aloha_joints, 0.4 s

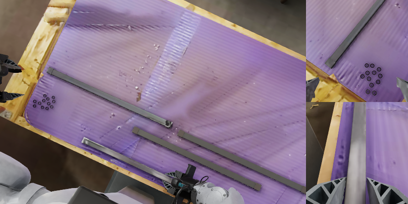R joints -92 -80 65 -32 -42 -34 33, 125 -54 18, -1 68 -73, 100 2 0, 20. L joints 95 -18 -35 -56 -38 -26 -35, 190 480 179, 29 -39 -87, -80 -60 0, 83. Camera 130 -3 1247, 17 8 -98, 43 -90 0
[1.653, -0.321, -0.609, -0.974, -0.666, -0.456, -0.610, 1.00, -1.610, -1.395, 1.135, -0.559, -0.736, -0.601, 0.568, 0.24]

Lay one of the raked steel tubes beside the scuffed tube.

[1.653, -0.321, -0.609, -0.974, -0.666, -0.456, -0.610, 1.00, -1.604, -1.396, 1.130, -0.557, -0.743, -0.590, 0.571, 0.42]
